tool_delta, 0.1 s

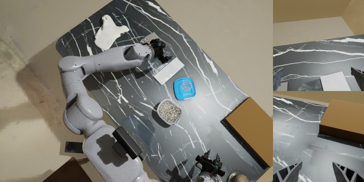R 384 1171 -23, 45 59 67, 84 -2 -55, 38. L 178 1171 524, 72 58 38, 48 -1 -88, 83. Camera 1351, 0 97 24, 100 0 0

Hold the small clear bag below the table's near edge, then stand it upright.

R500500500500500500467 L494557498507500494500
